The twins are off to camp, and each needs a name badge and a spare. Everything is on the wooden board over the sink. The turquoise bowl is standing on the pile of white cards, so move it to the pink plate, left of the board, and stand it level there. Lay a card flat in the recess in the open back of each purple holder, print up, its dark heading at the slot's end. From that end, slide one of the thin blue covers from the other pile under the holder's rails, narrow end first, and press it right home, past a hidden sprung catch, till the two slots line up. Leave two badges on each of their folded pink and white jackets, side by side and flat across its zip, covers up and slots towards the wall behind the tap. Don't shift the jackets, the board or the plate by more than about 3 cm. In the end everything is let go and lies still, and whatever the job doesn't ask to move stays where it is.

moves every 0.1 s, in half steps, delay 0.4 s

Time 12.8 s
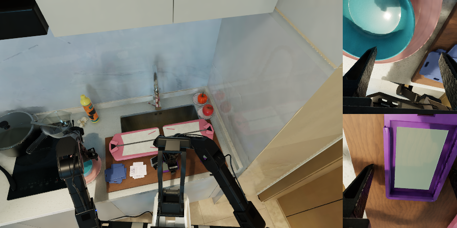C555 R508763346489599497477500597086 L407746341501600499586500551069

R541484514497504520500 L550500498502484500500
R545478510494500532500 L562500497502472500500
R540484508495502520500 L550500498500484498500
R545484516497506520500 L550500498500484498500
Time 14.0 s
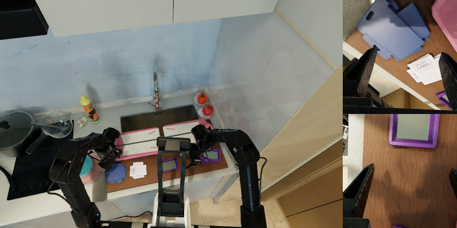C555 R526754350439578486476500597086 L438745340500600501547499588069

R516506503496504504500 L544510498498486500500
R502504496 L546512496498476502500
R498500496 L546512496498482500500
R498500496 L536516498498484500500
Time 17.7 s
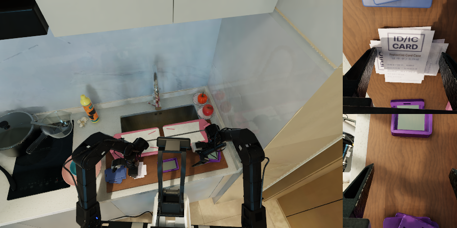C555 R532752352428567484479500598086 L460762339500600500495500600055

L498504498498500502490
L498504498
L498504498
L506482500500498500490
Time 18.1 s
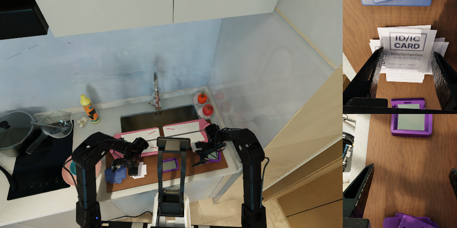C555 R532752352428567484479500598086 L460762339501600500495500600052

L514460501500494500490
L542456506502494500490
L569462517504496498490
L571472515
L569486511502498498490
L575492510502496500490
L579494510500498498490
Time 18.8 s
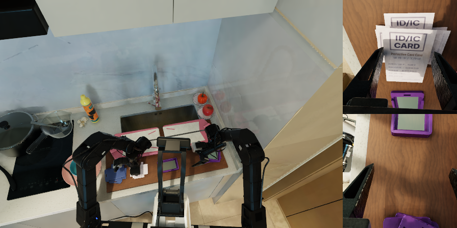C555 R532752352428567484479500598086 L466756339499600499489501599052

L581496510500498498490
L579498510502496500490
L575498510502498500490
L548498506
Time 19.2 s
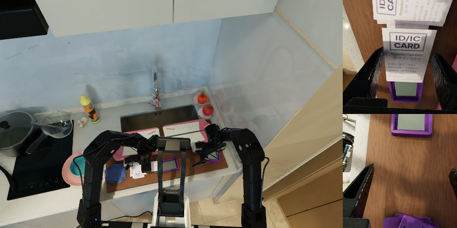C555 R532752352428567484479500598086 L481755341500600499486501599052

L538500506500498498490
L536498506
L540496506502496498490
L534496502
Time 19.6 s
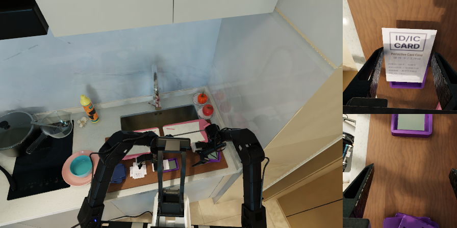C555 R532752352428567484479500598086 L493756343499600499483501599052

L528496503
L520496503
L514498503502498500490
L510502504
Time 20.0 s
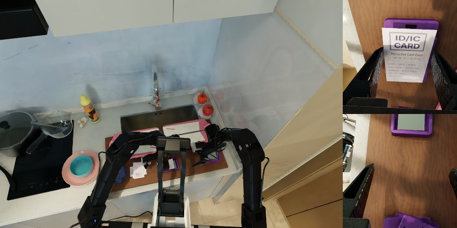C555 R532752352428567484479500598086 L498756344500600499481501598052

L510504504
L510504506502498498490
L510502506
L508496506
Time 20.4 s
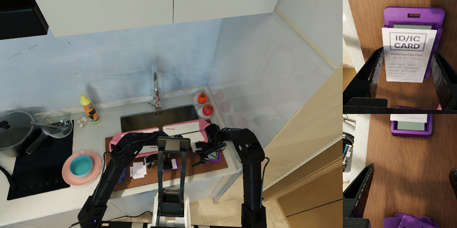C555 R532752352428567484479500598086 L501758344499600499480501598052

L504492504
L504490504
L504490504
L504490504
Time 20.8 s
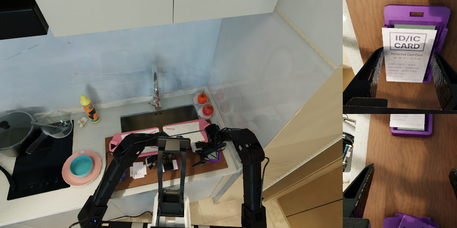C555 R532752352428567484479500598086 L502760344498600499480501598052

L502492504
L502494504
hold
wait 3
L496502502
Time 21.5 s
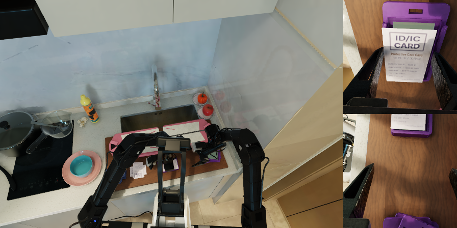C555 R532752352428567484479500598086 L502759344499600499479500598052

L492504504
L490506506
L490508506
L494506504
L496504502
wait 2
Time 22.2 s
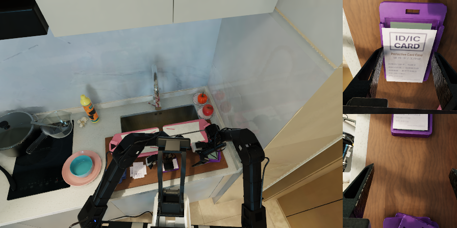C555 R532752352428567484479500598086 L501760345500600500479500598052

hold
hold
hold
hold
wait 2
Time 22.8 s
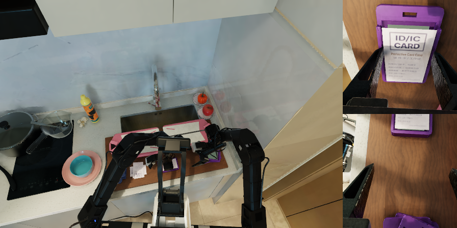C555 R532752352428567484479500598086 L501760346499600500479500598052

hold
L500502498
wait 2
L500500500500500498514
L500500500500500498513
L498500500500500500509
hold
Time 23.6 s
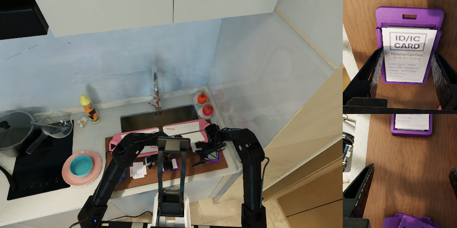C555 R532752352428567484479500598086 L501760346499600500479500598052

hold
hold
hold
hold
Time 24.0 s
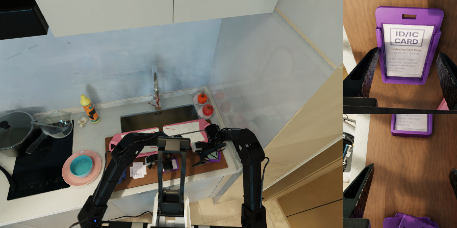C555 R532752352428567484479500598086 L501760346500600500479500598064

L494480498
L488458497
L464456494500498498518
L443464491502496496518
L435472489500496498510
L431480491
L431486491
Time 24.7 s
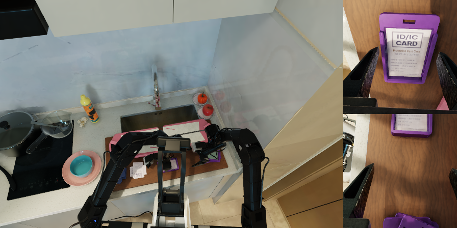C555 R532752352428567484479500598086 L498756345500600500479500598072

L425490488
R486506499 L425490488502496500500
R474512495 L423492488
R466514492 L425494488
